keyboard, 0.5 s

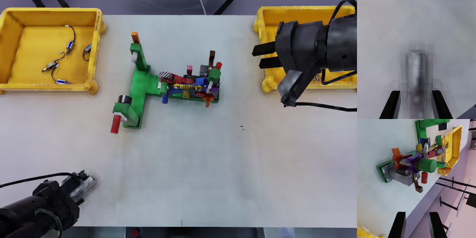R 178 371 254, -69 67 28, -62 -74 24, 29. L -290 573 -46, 12 96 25, 69 10 -71, 39. Camera 602, 0 96 29, 100 0 0

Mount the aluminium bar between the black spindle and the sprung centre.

L> f5 w1
